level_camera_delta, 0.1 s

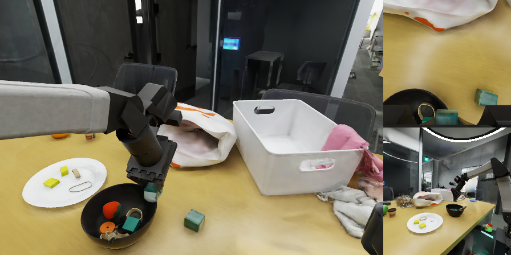R -85 364 397, 12 85 51, 96 3 -29, 29. Camera 483, 1 46 89, 100 -1 0

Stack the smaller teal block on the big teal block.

R561504474495524500471
